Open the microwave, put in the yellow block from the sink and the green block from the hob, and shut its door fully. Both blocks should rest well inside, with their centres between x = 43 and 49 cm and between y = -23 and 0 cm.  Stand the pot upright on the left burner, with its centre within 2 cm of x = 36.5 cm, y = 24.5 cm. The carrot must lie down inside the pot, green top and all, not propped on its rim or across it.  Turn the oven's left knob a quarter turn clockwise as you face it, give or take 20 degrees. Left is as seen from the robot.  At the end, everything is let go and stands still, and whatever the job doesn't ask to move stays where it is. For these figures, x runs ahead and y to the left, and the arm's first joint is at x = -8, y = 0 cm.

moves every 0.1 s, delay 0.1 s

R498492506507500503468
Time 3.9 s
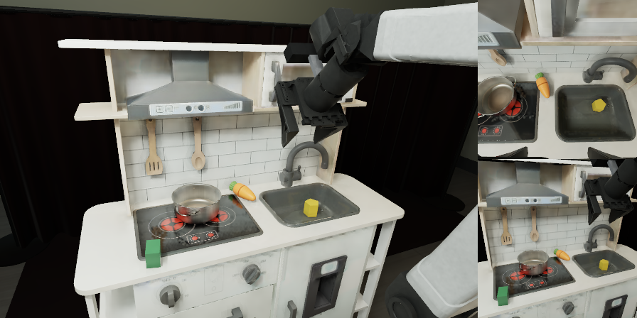C523 R531552395475569568594500535073

R496483513513500505468
R496481513516499506481
R497489510515499506500
R497496510513499505500
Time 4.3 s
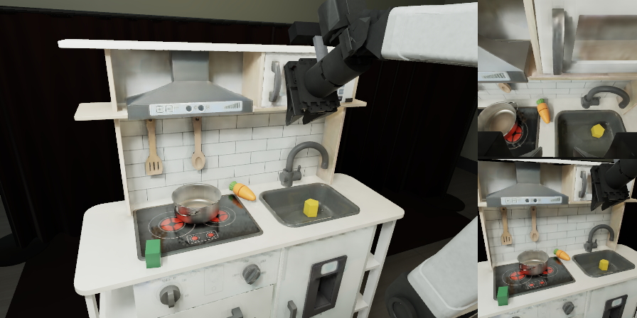C523 R529541401470550581594500535040

R498499510512499505500
R497498510512498505500
R497497511513498505500
R496498512512498505500
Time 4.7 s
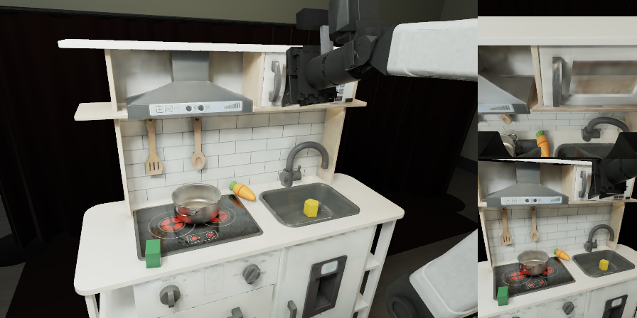C523 R527533407466527590593501536040

R496501514511498504500
R494505519508499503500
R492511522505499502500
R493522520500499500500
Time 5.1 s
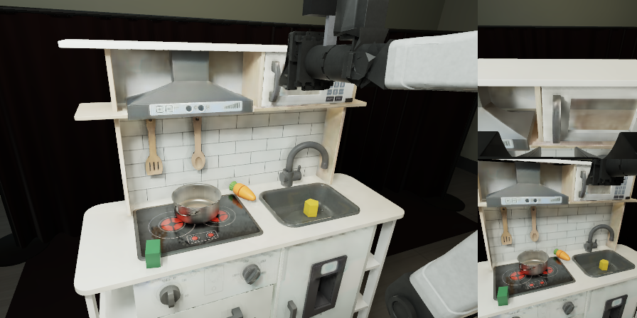C523 R525522413463504593593500537040

R493529519496499499500
R493528518495499499500
R493526517495499499500
R494522516496499499500
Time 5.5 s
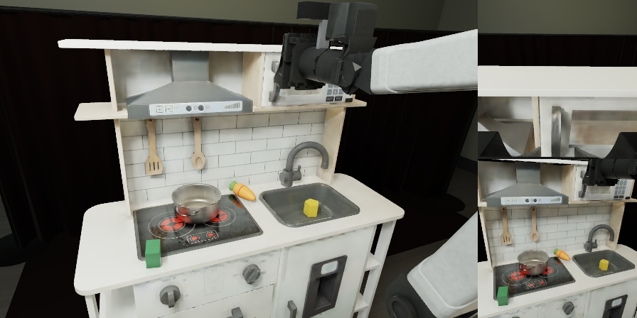C523 R523524419463500593593500537040

R494515513497499499500
R494511512
R494508513
R494507513499499500500
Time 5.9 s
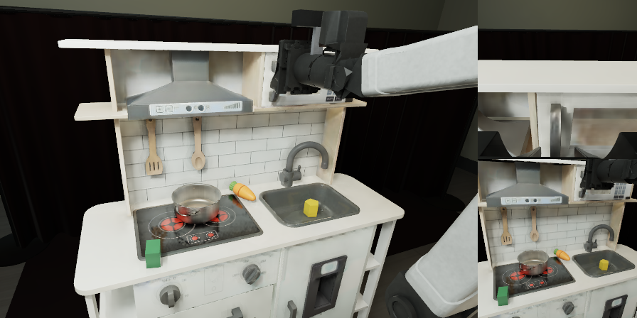C523 R522526422463502593593500537040

R495508512
R495511509
R496511507
R497509505
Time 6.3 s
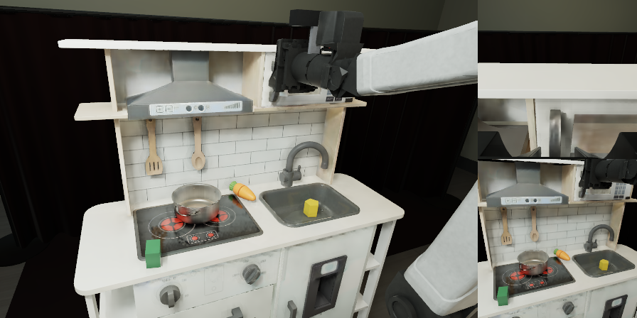C523 R521526424463501593593500537040

R497509505
R497509505
R497509505
R497509504
R498505502
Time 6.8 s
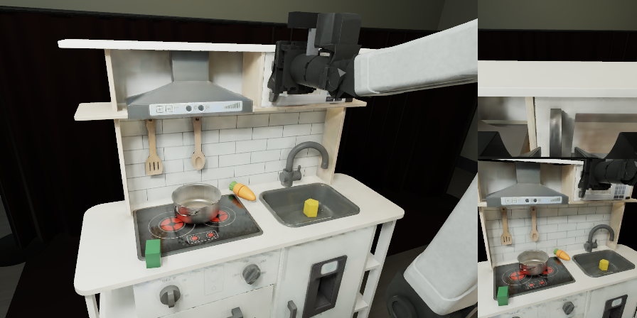C523 R520527425463502593593500537040

hold
hold
hold
R500500500500500500493
R500500500500500500493
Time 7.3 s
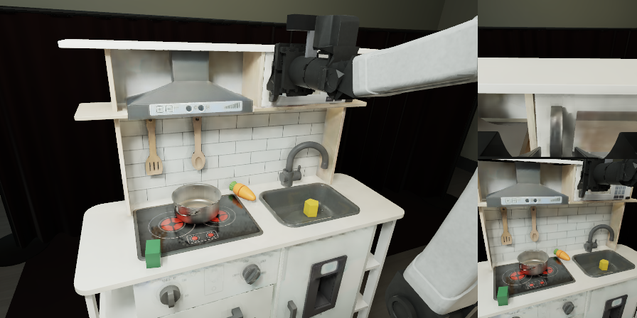C523 R520528425462503593593500538038

R500500500500500500487
R500500500500500500487
R500500500500500500487
R501500500500501500492
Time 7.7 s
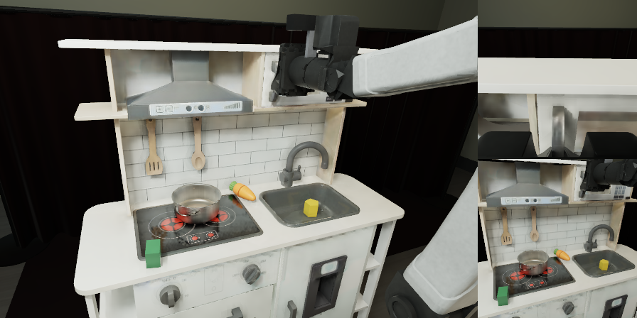C523 R520528425461503592592500539014

R501500501500501500491
R501500501500501500493
R501500501500501500495
R501500501500501500495
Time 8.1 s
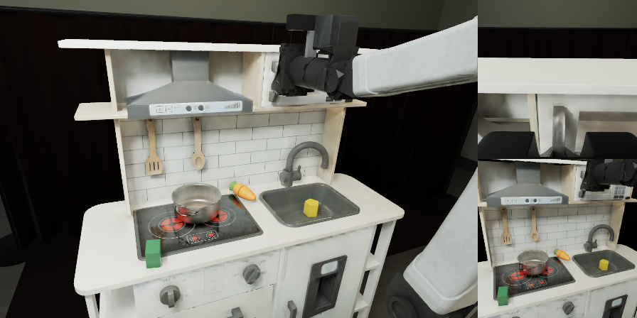C523 R520528425461503592592501539011

R509500487500498500490
R516500474500495500490
R519501468500493500490
R524501462500492500490
R528501461501493500490
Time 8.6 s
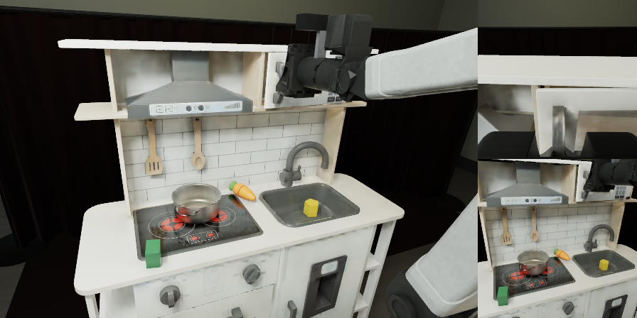C523 R522528420455503589589501545011

R528501464501494500490
R531501465
R535500466501502500490
R534500469501504500490
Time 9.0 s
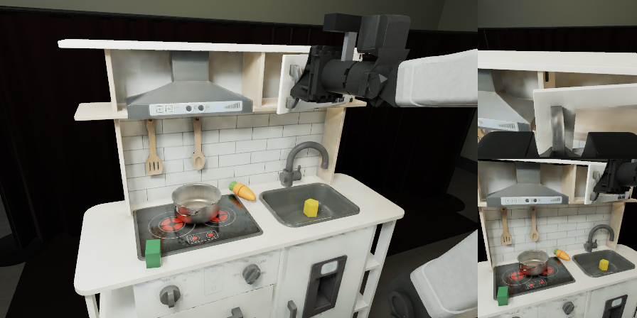C523 R530528409448504585585502552012

R537500472502508500490
R537500475502510500490
R538500477502511500490
R528499485503509500490
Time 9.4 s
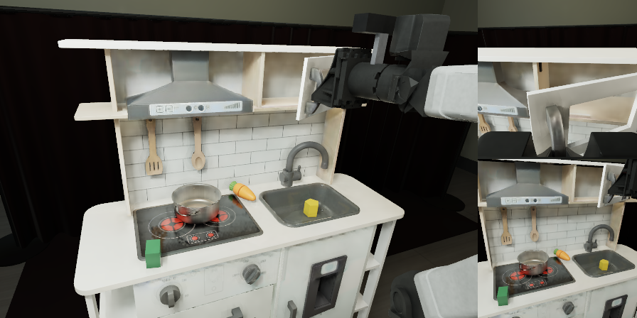C523 R539529401450504587587503550014

R526499488503510500490
R526499489502511500490
R528499489502512500490
R526499491503511499490
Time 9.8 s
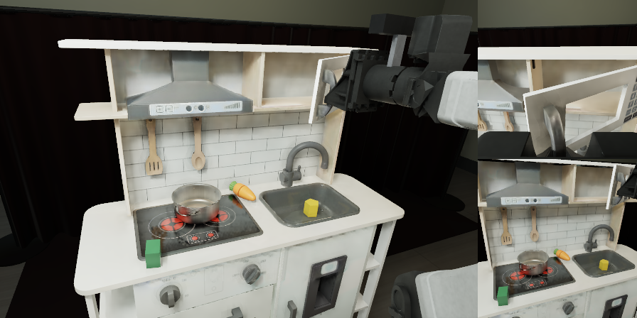C523 R544529398454504589589503546014

R524498493503511499490
R523498494503511499490
R523498494503511499490
R523499494503511499490
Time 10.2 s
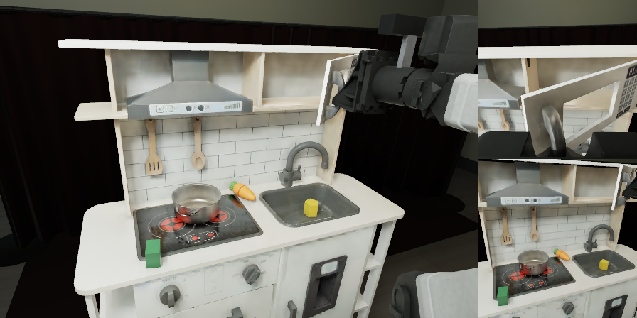C523 R548529396456504590590503544015

R523498494503511499490
R521498496502511499490
R518498497502510499490
R516498498503509499490
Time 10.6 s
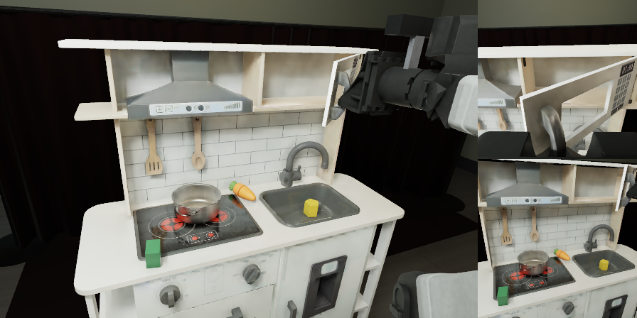C523 R550529395458504591591504542015

R516498498503509499490
R516498498503509499490
R516498498503509499490
R513498499502508499490
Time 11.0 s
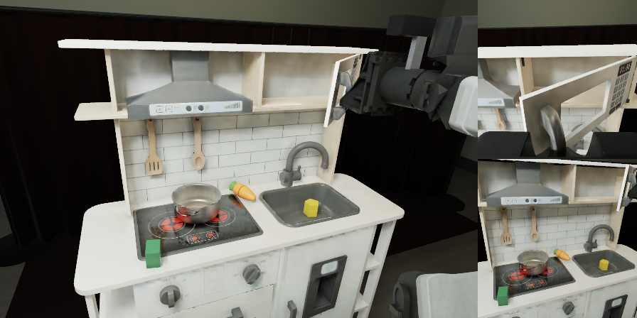C523 R551529394460504591592503540015

R509498501502506500490
R507498502501505500490
R506498502501504499490
R506498502501503499490
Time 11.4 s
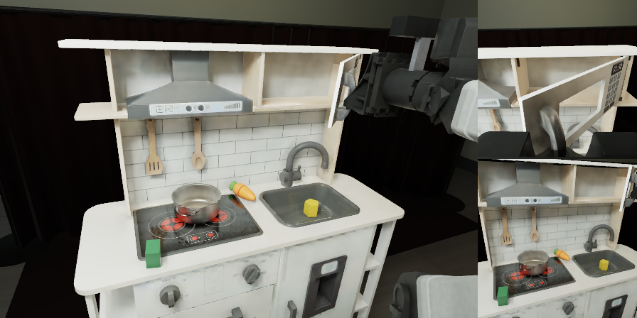C523 R552529394463503593593503537015

R505498502501503499490
R505498502501503499490
R505498502501503499490
R505498502
R505498502
R505498502
R505498502
R505498502
R505498502
R505498502501502499514
R505498502501502499514
R504499502501502499513
R491506498497495500500
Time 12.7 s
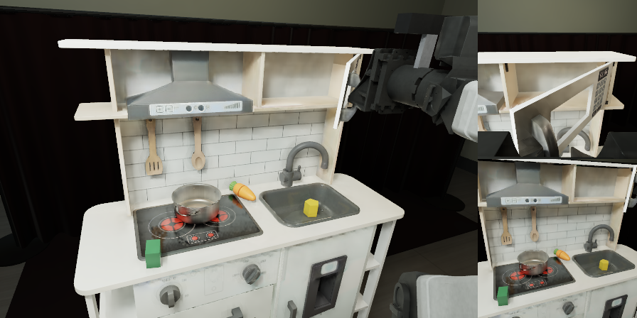C523 R557527395471500596596501529031

R487507498497493500500
R488506499497493500500
R489505499497494501500
R489504499498494501500
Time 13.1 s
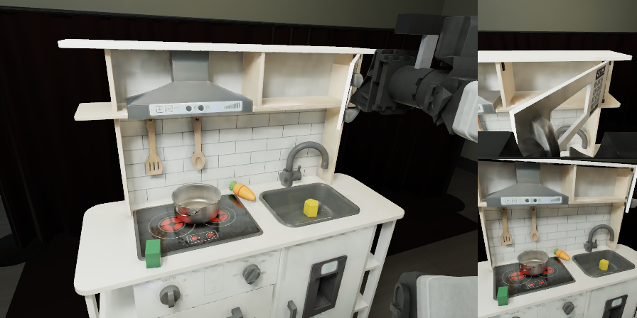C523 R557528395472501596596501528028

R495501486499499501500
R501500473500504501500
R492497467502511500500
R482499469503517500500
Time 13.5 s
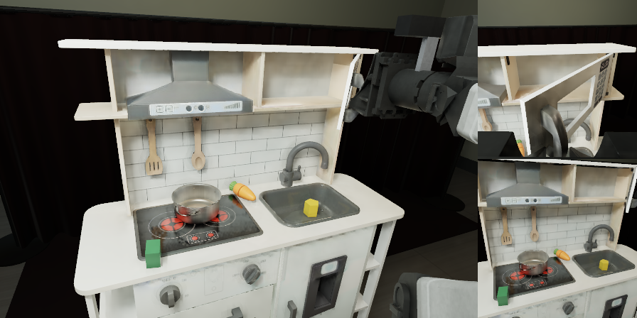C523 R555528390471503596596502529028

R476510479500522501500
R485517488497530501500
R502521496496534501500
R508519511496537500500
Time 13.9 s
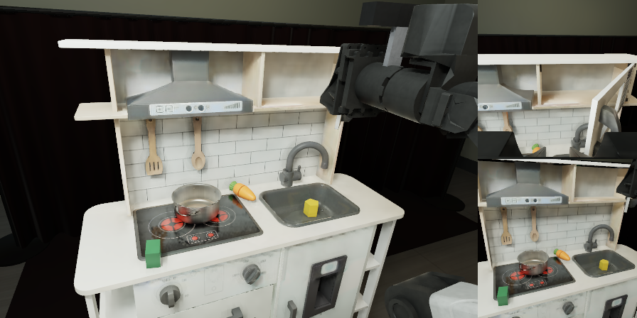C523 R538525380474498597597500526028

R506518523497538499500
R503520526495533498500
R512516528496528498500
R522502532500525501500
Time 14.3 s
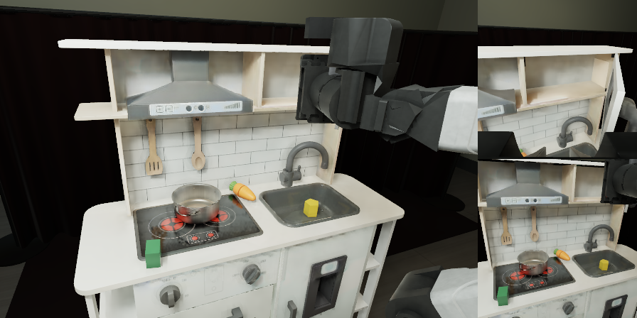C523 R533532388502502600600497498028

R520492526503518503500
R524494514502514502500
R528496504501512502500
R535495494501511502500
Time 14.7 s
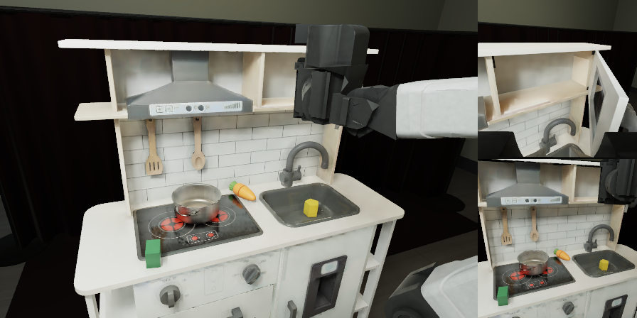C523 R538532396520502598598497480028

R538496486502510502500
R543494481503509503500
R544500481502508502500
R539509484499507500500
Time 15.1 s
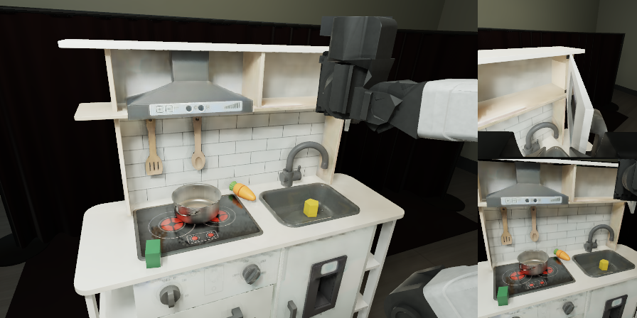C523 R550529392530500595595499470028

R523511491499503500500
R517511494499501500500
R515512496498501500500
R516512496
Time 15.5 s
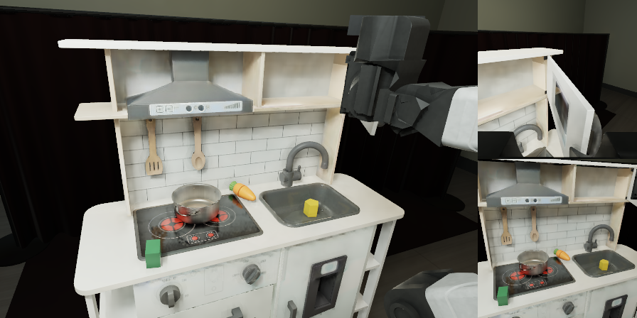C523 R560529389536500593593500464028

R514511496499501500500
R511511497
R509512497
R509512497498500500500
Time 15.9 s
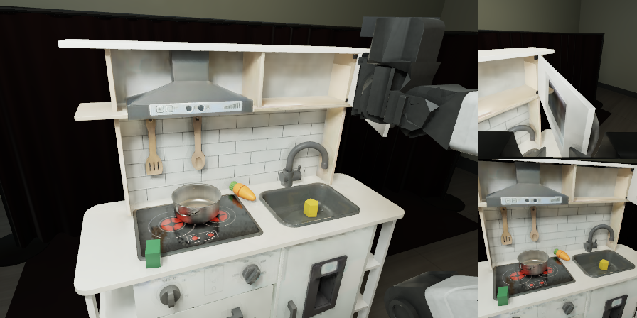C523 R565529388539500592592500461028

R509512497
R509511497498501500500
R506511498
R503511498
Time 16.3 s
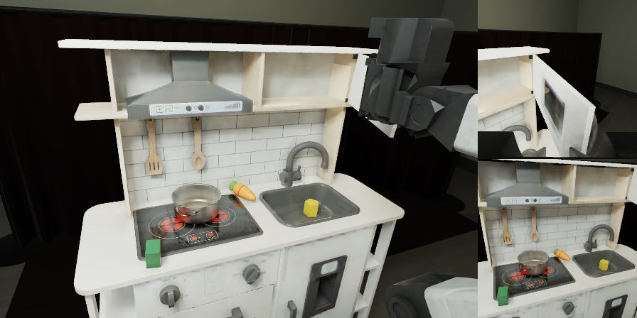C523 R567529388540500592592499460028

R502511498
R502511499
R502511499
R502511499
R501509499
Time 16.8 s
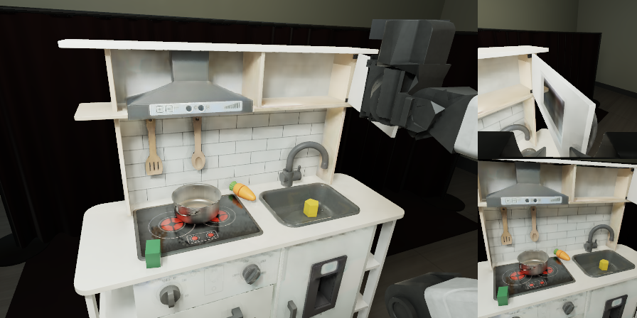C523 R568530387540501592592499460028

R501505499
R500502500
hold
hold
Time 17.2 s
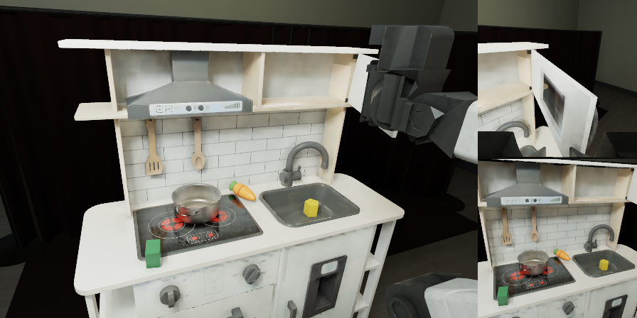C523 R568532387540502592592498460028

R491513504497497501538
R483524509494495502538
R476533513492493503524
R477538518491493504500
